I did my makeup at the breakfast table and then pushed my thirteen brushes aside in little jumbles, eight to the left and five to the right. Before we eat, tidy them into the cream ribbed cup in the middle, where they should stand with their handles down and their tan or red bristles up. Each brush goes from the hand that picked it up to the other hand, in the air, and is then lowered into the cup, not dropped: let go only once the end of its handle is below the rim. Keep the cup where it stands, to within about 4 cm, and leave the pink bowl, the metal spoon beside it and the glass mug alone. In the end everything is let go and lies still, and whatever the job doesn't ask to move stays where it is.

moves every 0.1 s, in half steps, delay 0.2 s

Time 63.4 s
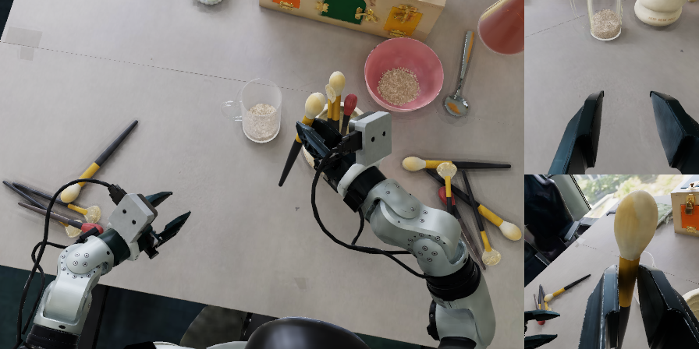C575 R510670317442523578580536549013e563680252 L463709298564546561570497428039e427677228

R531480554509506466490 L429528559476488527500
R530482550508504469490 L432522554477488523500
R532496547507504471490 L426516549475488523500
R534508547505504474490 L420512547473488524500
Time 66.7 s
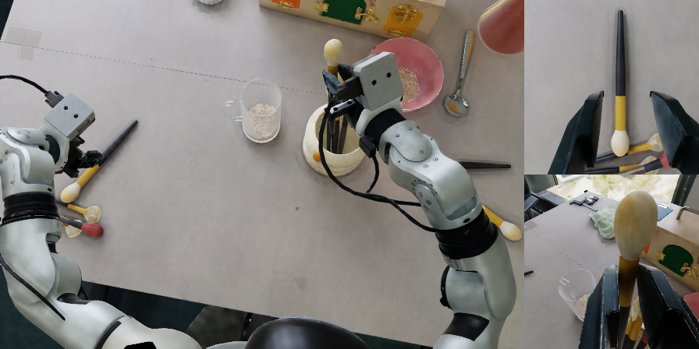C575 R518668332453533582587504548013e563666259 L428711318529590533579498438036e432665264

R502554491 L505540509511498489500
R501562489 L510554512509498489500
R499560488 L513558515507500494500
R497560488 L508552512
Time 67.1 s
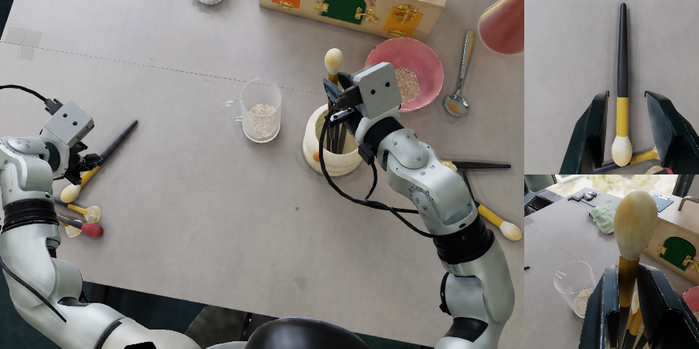C575 R519676331454534582588504547013e564670257 L429717319533587538579497439030e433668264

R497560488 L503544510
R497556490 L499532504
R495550489 L500524500
R493540491 L502514499
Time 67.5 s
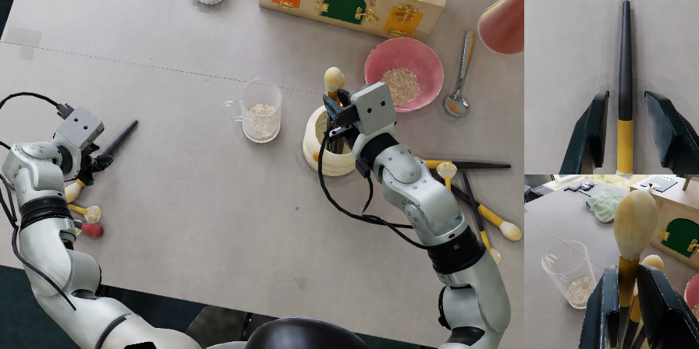C575 R520686329454534582588504547013e564675254 L430725321534585539579497439030e436673266

R493532491 L504508501
R492522494499496502514 L504506501500502500471
R494516493498498501513 L506506500500502500471
R495512495498498501510 L506506498500502500484
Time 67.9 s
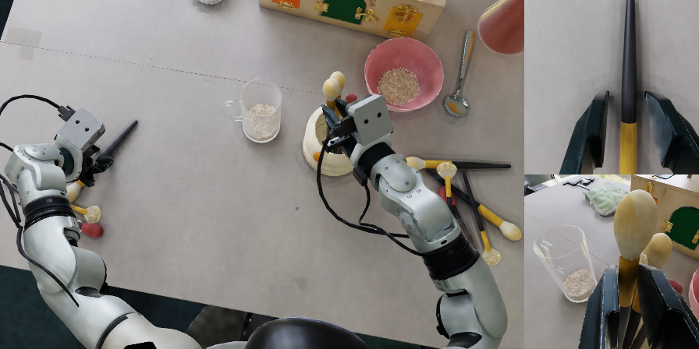C575 R520691329454533582588503548014e565678252 L430726321533586540579497439016e437673267

R494510493 L506508500498500499489
R495510495 L503504497498500499489
R495510495 L501502496498500501489
R495506495 L503484495
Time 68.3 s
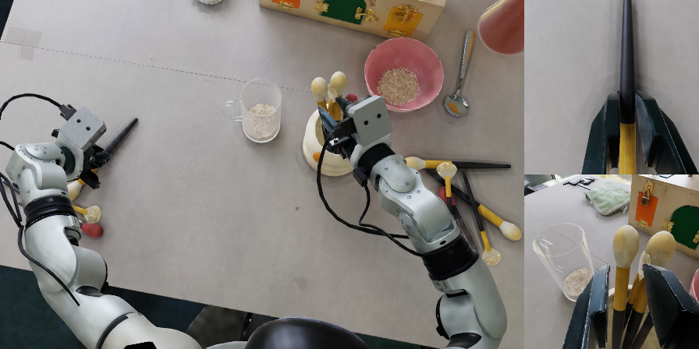C575 R520691328454533582588503548024e564679252 L430726321533585540580497440012e436673267

R497504497 L501466496
R497502497 L502468499
L505466505
L503466503
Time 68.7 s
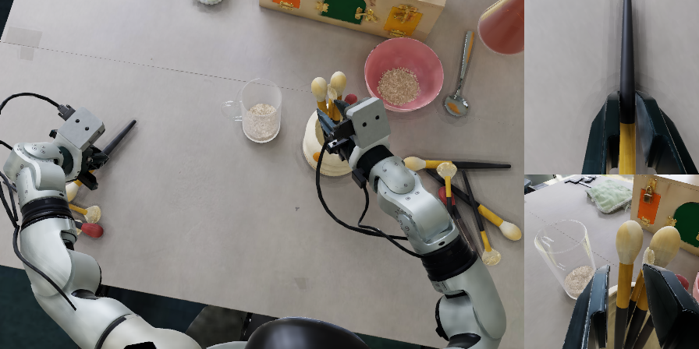C575 R520692328453533582587504548024e564679252 L430723320532586539579498439012e435672266

L501464502
L502470501
L503474503
L501474504
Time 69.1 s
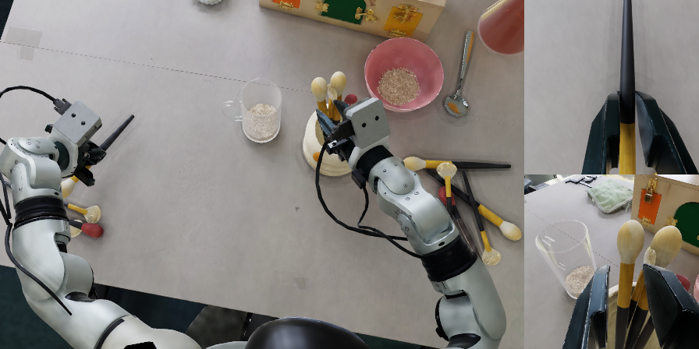C575 R519692328453533582587504549024e564679252 L430719320532586539579498439012e434670265

L501478504
L501476504
L502474506
L502478506
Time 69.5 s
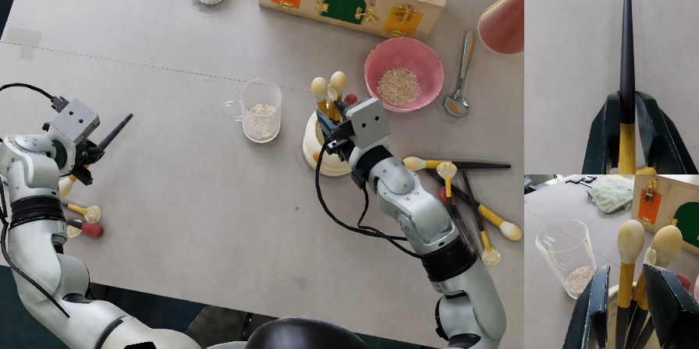C575 R519692328453533582587504549024e564679252 L430716320532587538579497439012e433669264

L501484504
L501488504
L501488504
L501490504
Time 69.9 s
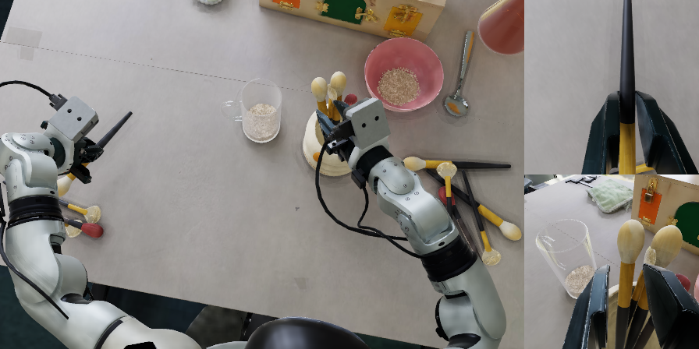C575 R519692328453533582587504549024e564679252 L430715320533586538579497439012e433668264

L501492504
L499494502
L499496502
hold
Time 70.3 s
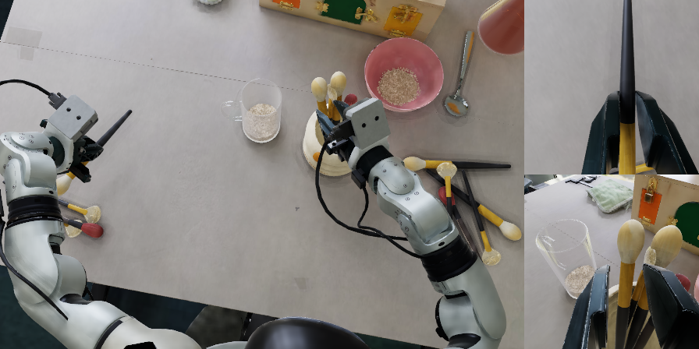C575 R519692328453533582587504549024e564679252 L430714321533586539579498439012e433667264

hold
hold
hold
hold
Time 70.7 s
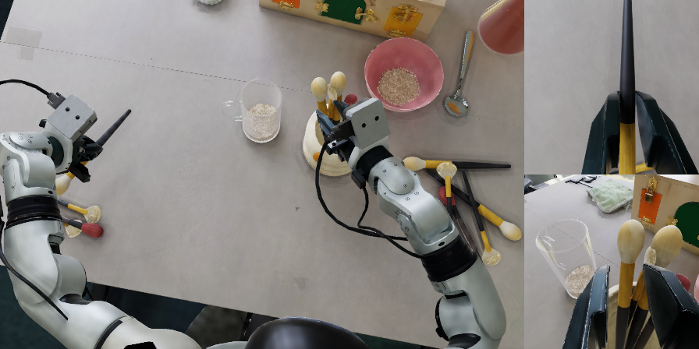C575 R519692328453533582587504549024e565679251 L430713321533586540579497439012e432667264

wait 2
R504494493 L511494495500498492490
R510488483 L521486492498496486490
R521474465 L543472484498494471490
R528462453502500499500 L561460479498492461490
R517468464 L548468485500494471490
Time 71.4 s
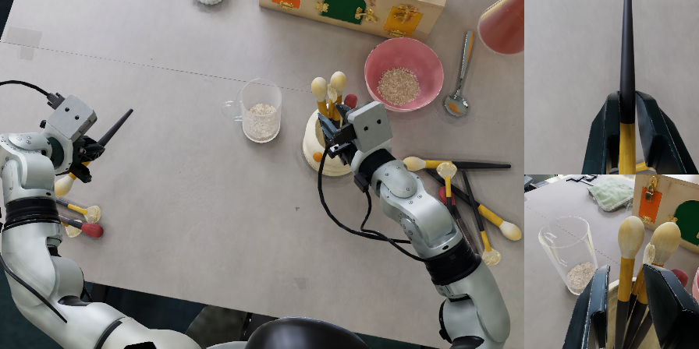C575 R521691325453534582587503549024e567679250 L433712319538584539580492441012e431667263

R511476472506496492500 L555464489500496469490
R521484478510498483500 L562462483497496466490
R524490481510500483500 L553468481496496470490
R522492483513500480510 L559466482495498468490
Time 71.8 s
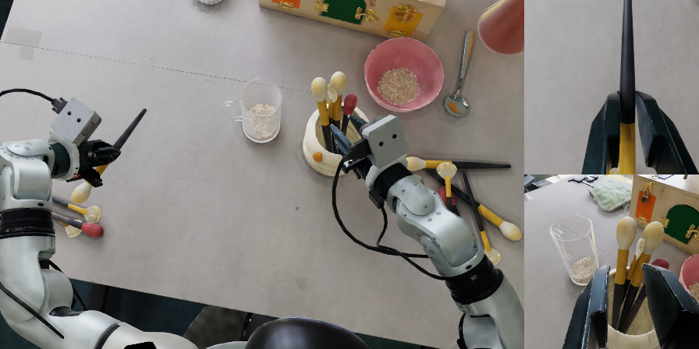C575 R526687318454534582586496550024e572677245 L443706315554575539578473444012e429666259

R527496484517500472510 L565464480495500466490
R527496486516500475506 L561468481493502469490
R521496486518498474500 L566470477491504469490
R523496485518498474500 L572472476489504468490
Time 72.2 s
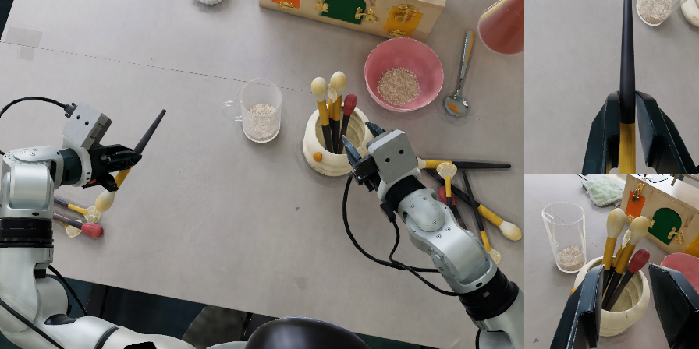C575 R530687315459534584585481549034e576675241 L451701313565566537573460445012e428667257

R523498485518498474500 L570474475490506470490
R520498482518496476500 L570476475488508470490
R519496480520496474500 L574474473486510471490
R517496481520496476500 L574474475486510471490
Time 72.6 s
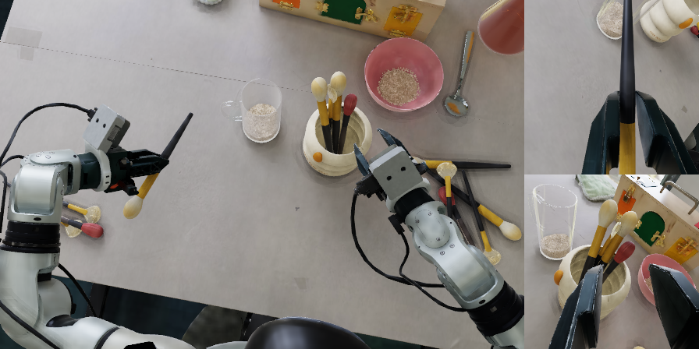C575 R535687312463531587579462548034e579673236 L464697309578555530562443446012e429670257

R516496481522494475500 L574476473484512473490
R517496479522494475500 L578478474482514474490
R515496479522494475500 L577478472483514476490
R511496478523494477500 L577484472480516479490
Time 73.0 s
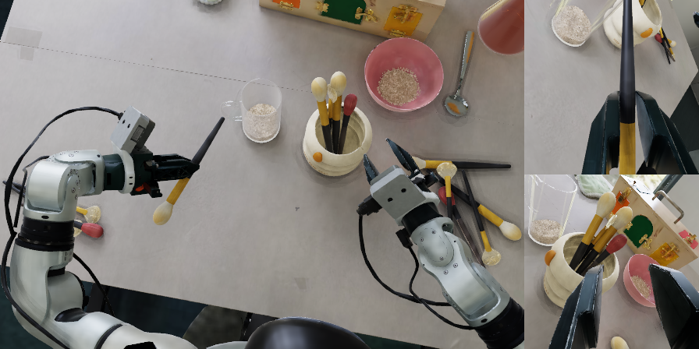C575 R538687309464527589572447545034e581672231 L476693306586545522550432447012e432673260

R510496476525494479500 L579484472480518479490e524512527
R510496476525492479500 L580482474480518479490e524504527
R506496476525492479500 L582486473478518479490
R503496474523492479500 L585482477478520479490
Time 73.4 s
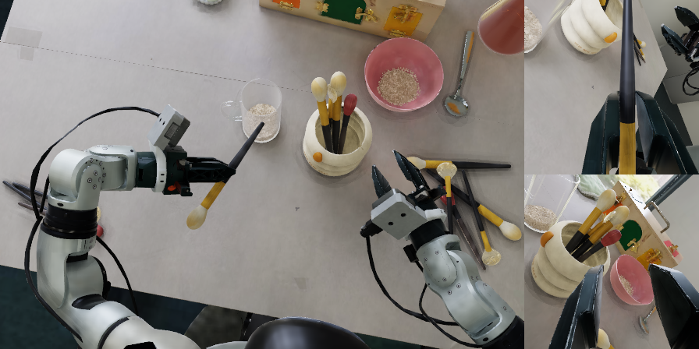C575 R540688305464521591562433540034e583670226 L489690303592537510537421451012e437677265

R503498474523492479500 L587484476478522479490
R501500473525490479500 L583488477477522484490
R496502472526490480500 L583490479477522486490e549498536
R496504472524490481500 L584488481477522486490e552492538
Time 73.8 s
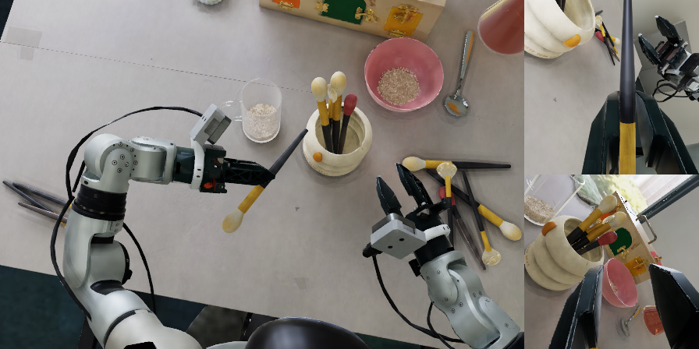C575 R540687300460511591550419531034e584668221 L505687300597525494521412458012e445678272

R499504482515494486500 L556494486483514490490
R497504480517492485500 L560492485480516489490
R494506477520490484500 L570488489480518489490
R491510474522490483500e497510482 L575488487482520488490
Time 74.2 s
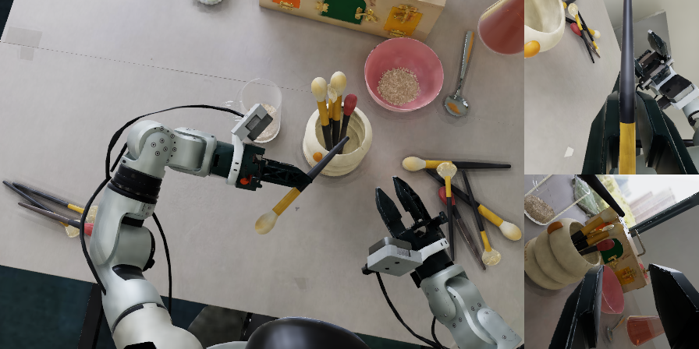C575 R539687297457505590542413525034e584668218 L515687299597520485514407465012e453678277

R485510469528488480500e496516485 L550500492486514495490
R478508467533486478500 L533500493491510496490
R471506469539484475500 L519498493495506497490
R464512468537482475500 L512496492
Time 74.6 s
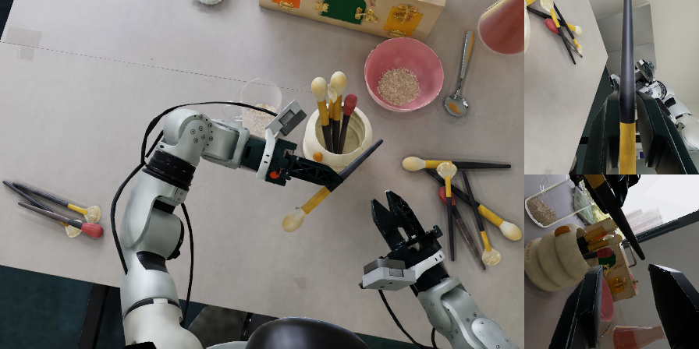C575 R536688291449493586529405509034e583671217 L525686299596514475507404473012e461676281

R461516471537484475500 L508492492
R461516473535484476500 L508494492
R474516482522490482500 L508492492
R478514487518492483500 L508492492
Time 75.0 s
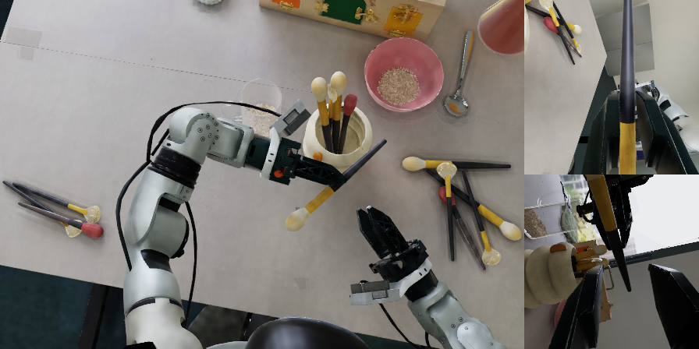C575 R530688288440482578518402491034e582674217 L525686299596514475507404474012e462676281

R477510492519492485500 L506494492
R477508492519492486500 L505494495
R484510494513494488500 L503494497
R486508495512496490500 L501496498
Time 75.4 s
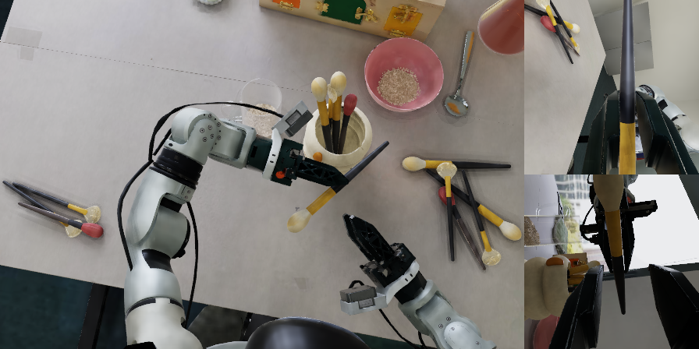C575 R525689286434478572509403479034e581677219 L526685298596513474505404473012e462676281

R485506498513496488500
R483506498513496488500
R485508498511496489500 Le494492502
R491508498508498492500 Le494492502
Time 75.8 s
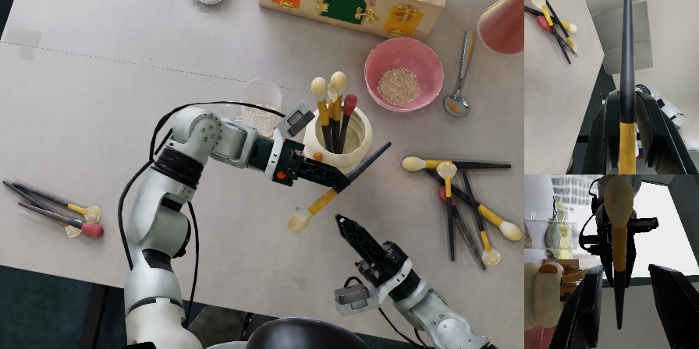C575 R523689286431476568505404472034e580679220 L526685298596512474505404473012e462676281

R496508499505498495500
R498506499
R498506499
R499506496
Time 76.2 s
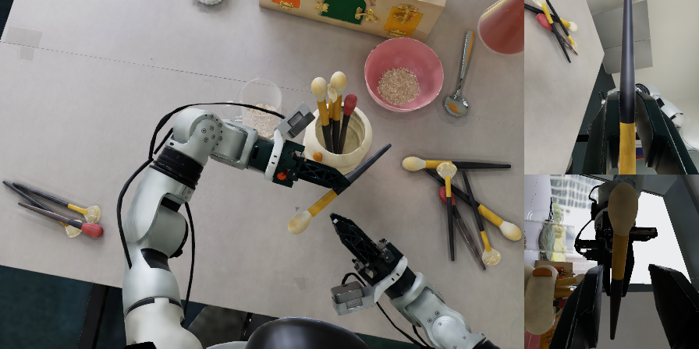C575 R522689287429476566501405467034e580680221 L526685297596512473505404474012e462675281

R499506498
R499504498
R499504498
hold
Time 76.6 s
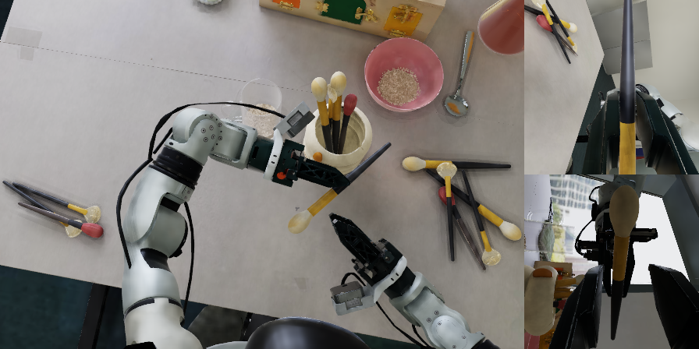C575 R522690287429476566501405468034e579680221 L526685297596512473505404474012e462675281

hold
R498502501
R496502501
R485500513499502502500
R475496523
R474494528
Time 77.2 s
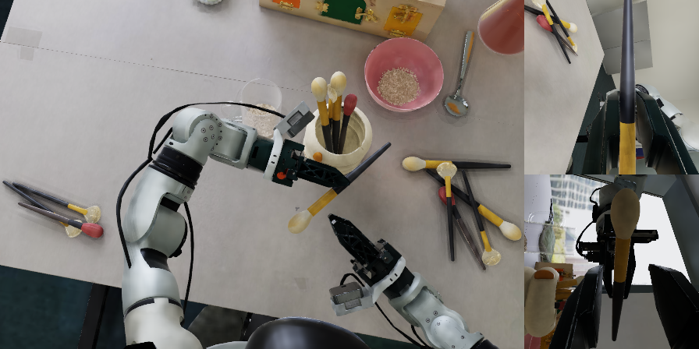C575 R520690287429476566502405468034e579681222 L526685298596512473505404473012e462675281

R478494527
R483496521
R488496518
R493498512
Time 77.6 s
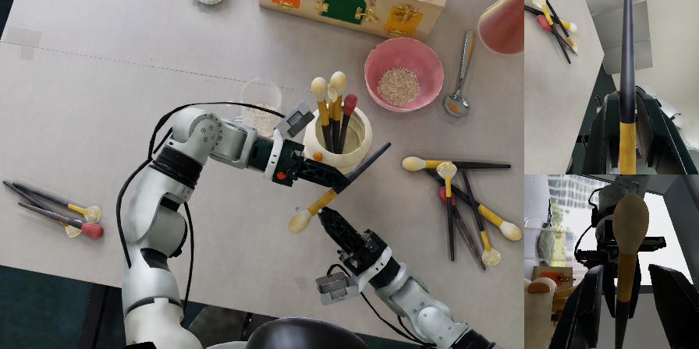C575 R515689291430476567503405469034e577684225 L526685298596512473505404473012e462675281

R496498509
R499498504500502500466
R501496504500502500466
R501496504500502500481
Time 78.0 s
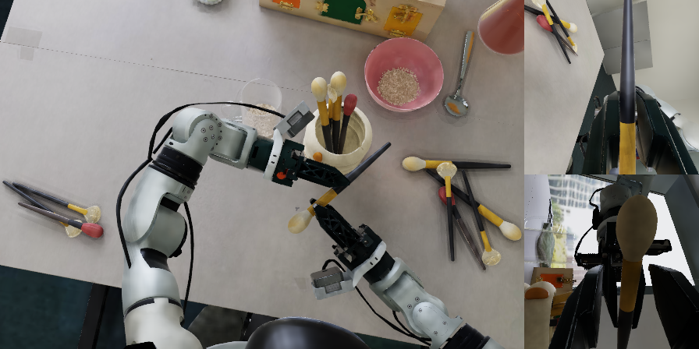C575 R515689292430476567503405469020e576685226 L526685298596512474505404473012e462675281

R501500504499500498489
R501500502499500498489
R501500502499500498489
L502500499500500500528
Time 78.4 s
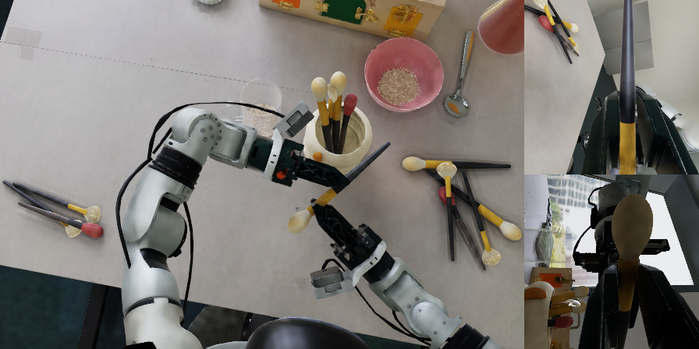C575 R515688292430476567503405468013e576684226 L526685298596513474505404473012e461675281

L502500499500500500528
L496500501500500500521
R500494500 L490500503
R500494500 L479502508
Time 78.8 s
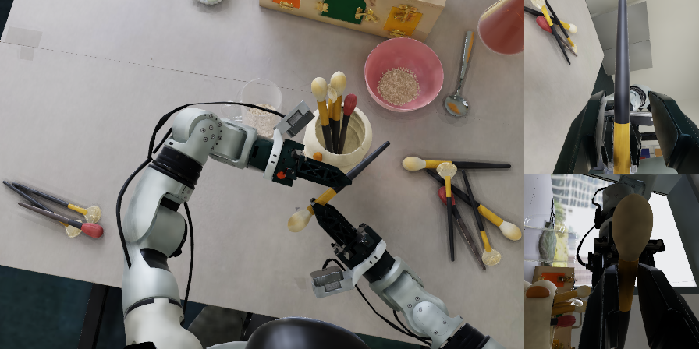C575 R515689292430478567501405469013e576684226 L526685298596512474504404474039e461675281

R500496500 L470504512
R500498500499500502490 L458510514504500507500
R500498500 L447512512507500509500
R502496499491502511490 L432524508516500514500
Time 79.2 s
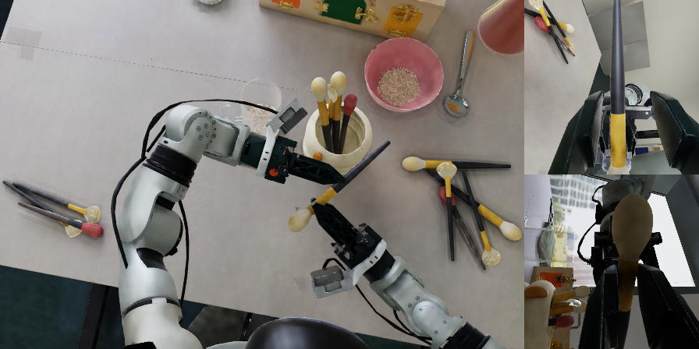C575 R515689292430477567502405469013e576684226 L522683299596510473503404473039e459673281

R502492499482502517490 L424532502526502518500
R502496501482502517490 L442530499523502516500
R502496501478500518490 L440532502526502518500
R504496501475502521490 L432534502530502517500
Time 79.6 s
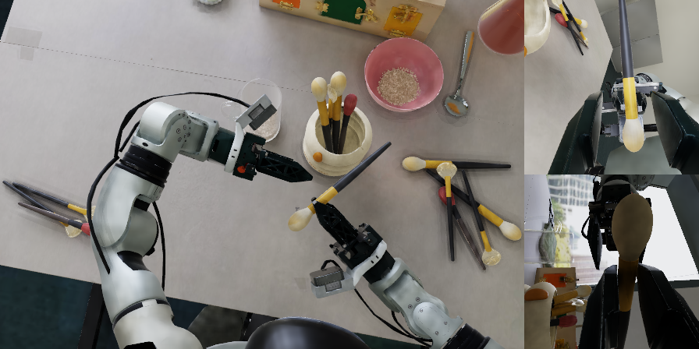C575 R515687293432476570510403476013e576684226 L509686300594521474510409461039e450669279

R502494499477502521490 L431534507528500517500
R505492503475502521490 L435534504528502519500
R507490504473502522490 L429534505531502521500
R507492502475502521490 L431534507528500519500
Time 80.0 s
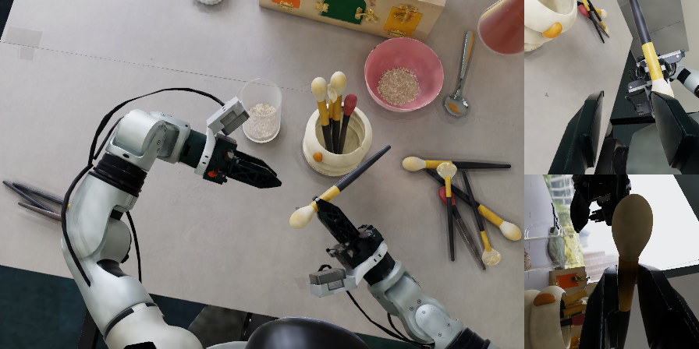C575 R515686293436477573520403487013e576684225 L500689300592531476515416448039e444667276

R507490504475502521490 L432532508528502519500
R508488508471504523490 L426534510529502521500
R508488506474504520490 L432530510527500522500
R510486508472504520490 L428530511527502524500
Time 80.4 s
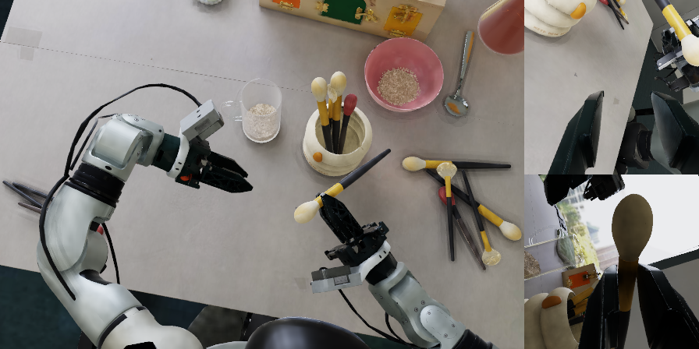C575 R517683293440480577533405501013e577684224 L488693300588544481522428434039e439664272

R513484511471504523490 L423532513528504526500
R511486509474504520490 L431530513523502525500
R514482513473504522490 L427530514524504527500
R519474517471506524490 L419530516527504530500
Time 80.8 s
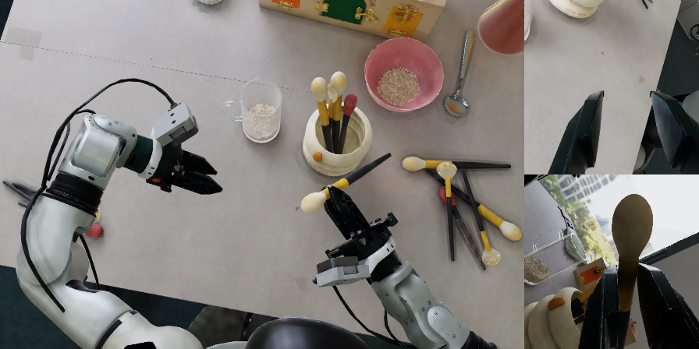C575 R518680295444485581544412514013e577684224 L478696302582556486527442423039e435662268

R514478515478504518490 L431526515521502525500
R518472522477506523490e492510510 L430526515521506530500
R525466530474510528490e488512518 L419528516522508535500
R535458542472512535490 L405530518524512543500
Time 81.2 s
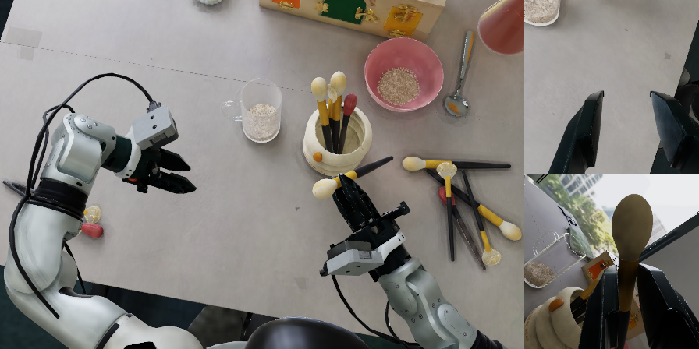C575 R521676298448490585556421525013e577684226 L469699303574567490529455415039e433660266

R538458548475514536490 L403528518524514543500
R540466553475514538490 L405528516520518544500
R543476557473512539490 L404524514520520544500
R540486555474510540490 L406522512518522543500
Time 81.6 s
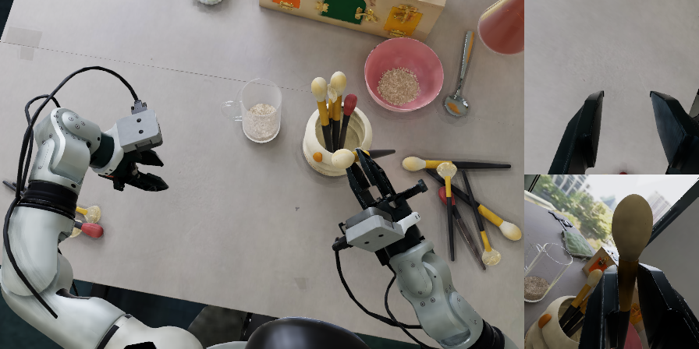C575 R526666305457491590574439530013e574685231 L456703306557582494527474407039e433659266

R536490554474508540490 L407522509516524541500
R531496552474506540490 L408518507514526542500e503488503
R528502548474504540490 L409518502511528540500e503490503
R522510544474502540490 L408520496509530539500
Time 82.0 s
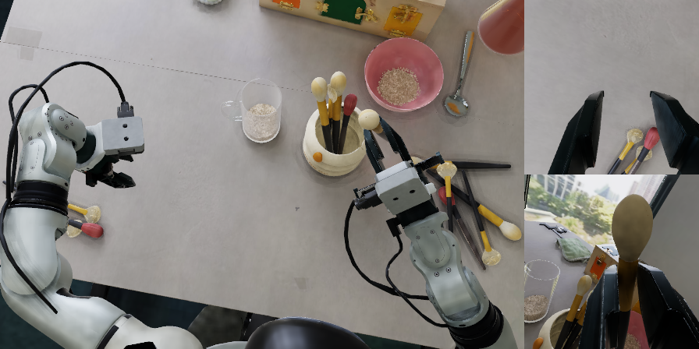C575 R532663315463495593589467533013e570686239 L443706308535593495512491401039e433658266

R518510541474502540490 L404522489507530540500
R515512539473500539490 L408516490508532537500
R513514538471498539490 L409514486510534537500
R509518533473498539490 L407512480510532535500
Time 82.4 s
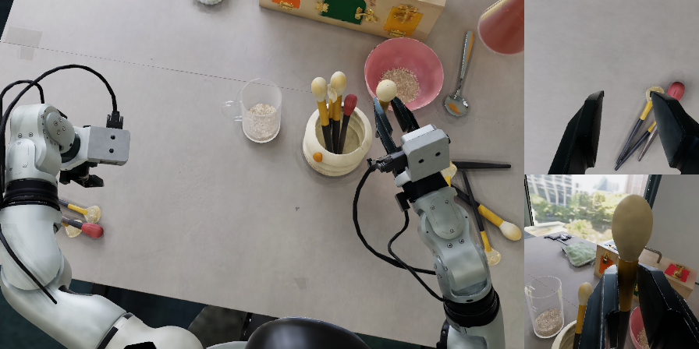C575 R535664322465501594593495535013e566686244 L431708308516599496492498400039e433657266

R503518526477496536490 L413510478509528531500
R503514518483498528490 L433508481504522524500
R502508514488498518490 L439506482504516522500
R496504509493498512490 L445504480503512520500
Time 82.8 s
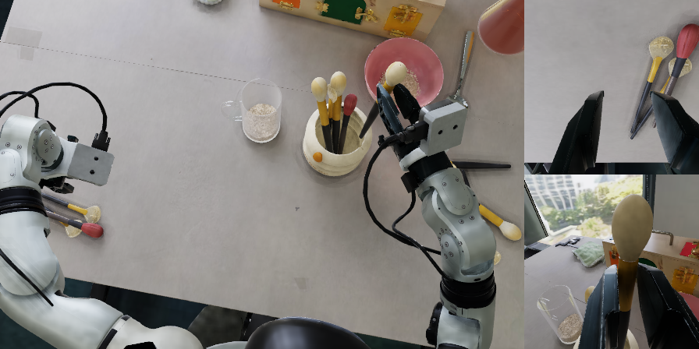C575 R536666326464505593592517535013e563686247 L422710307504600501476501403039e432656264

R494500508494496510490 L449504479503510518500
R491500507496496507490 L455504481502508514500
R493498504497496505490 L458504483500506515500
R490498503497496505490 L458502483500504515500
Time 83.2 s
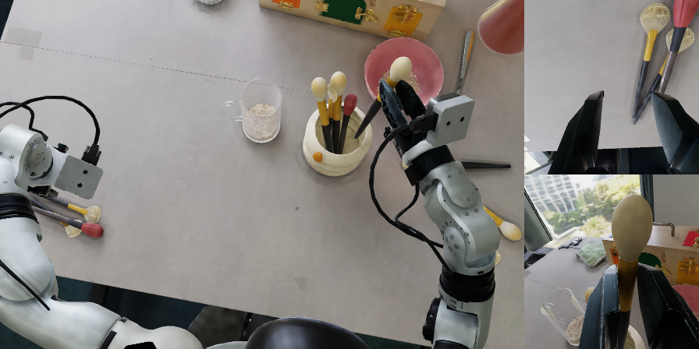C575 R538667328464507593591525533013e562685248 L416710305497600504466503406039e431655262

R490498503 L462502483499500513500
R490496503 L464502483499502511500
R492496500 L464502483499502511500
R490496501 L462500482499502513500
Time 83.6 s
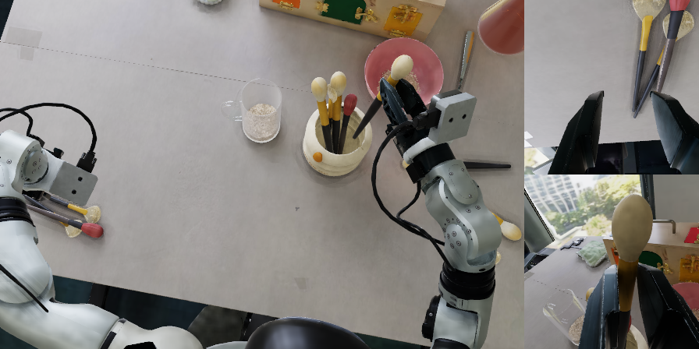C575 R538667328464508593591527533013e562685249 L414710305495600506463504407039e430655262

R490496501 L466500482499498511500
R492496500 L473500485498496509500
R494498500 L475500486498496507500
R496500499 L475500486498496507500
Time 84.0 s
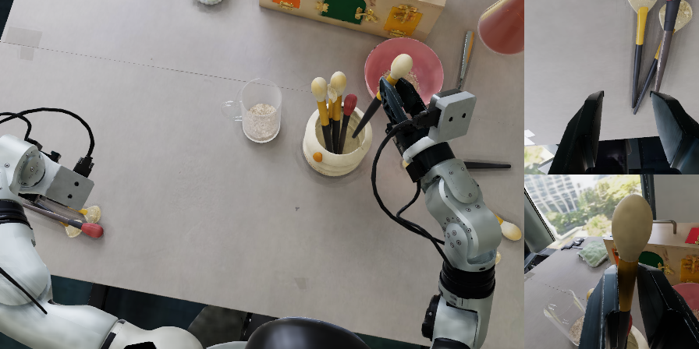C575 R537667329463507593590527534013e562685249 L413711304493599507460504408039e430654261

L473500485496496507500
L480500489497496505500
L488500493
L497502497
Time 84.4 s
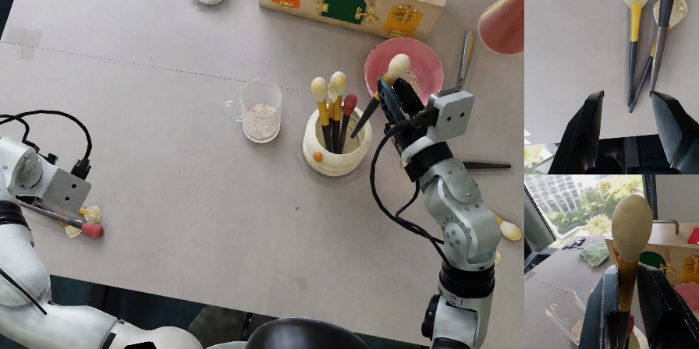C575 R537667328463508593590527534013e562685249 L410710303490599506462502407039e430654261

hold
hold
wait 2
R499508498 L500502500499500502482
R498516499 L501506498497498503482
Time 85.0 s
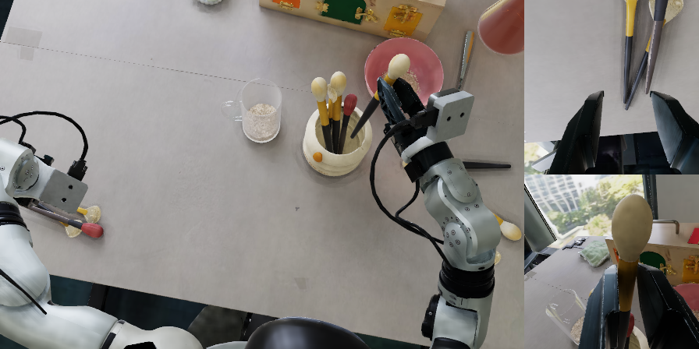C575 R537667328463508592590527534013e561686249 L410711302490599506462501407035e430654261

R496536495 L501526498495498504490
R498552494 L501544498495496504500
R498560492 L497558497495496504500
R496558493 L491558498
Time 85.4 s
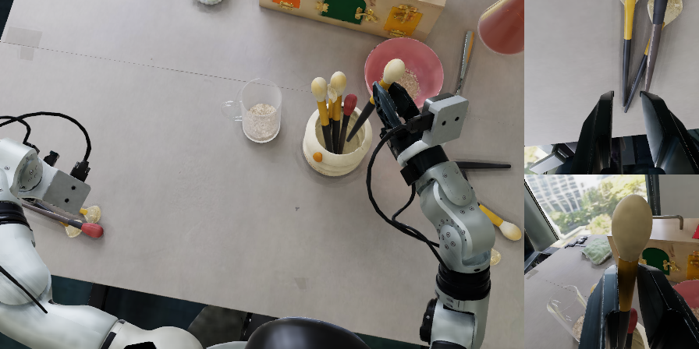C575 R535672327462508592589528535013e561688247 L411715302489599503462498407022e430656262

R496558493 L490550501
R496560495 L489542499
R496556495 L491528498
R498552494 L493518498
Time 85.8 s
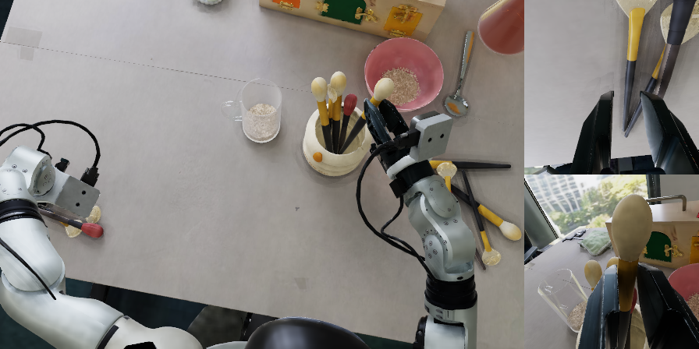C575 R534684326462507592589528535013e559693241 L410725302488599502464497407022e432662264

R499540496501502498514 L496508499
R501530498499502498513 L498504499
R501518498499502498509 L499502498500500500479
R503516497 L499504498500500500479
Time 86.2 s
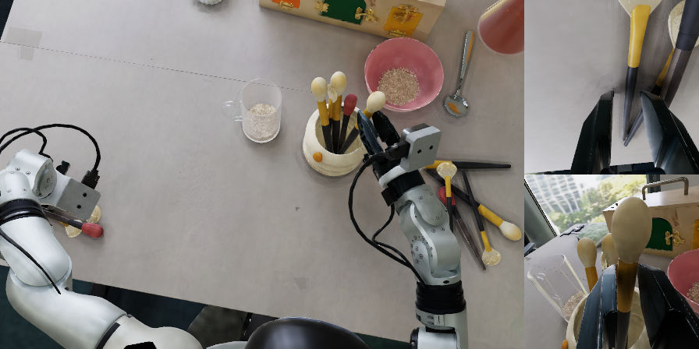C575 R533689325462506592590527535024e558695239 L409726302487599502465497406022e432664265

R501512498 L501504498500502500491
R501510498 L502504499500502500494
R501510498 L504502499499502498494
R503510497 L502498499499500498494
